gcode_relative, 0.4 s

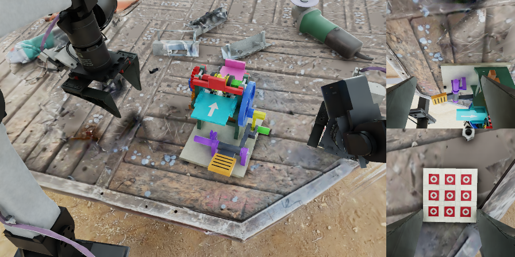R 322 -228 20, 68 -22 -70, -31 -95 -1, 69. L 311 245 143, 1 0 -100, 97 -24 1, 85. Camera -82 1 558, 61 15 -78, 15 -99 -8

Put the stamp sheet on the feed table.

T1 G91 G1 X5.7 Y13.8 Z46.1 A1.5 B-3.3 C-2.0 S58.3
T2 G91 G1 X0.0 Y0.0 Z0.0 A0.0 B0.0 C0.0 S84.7
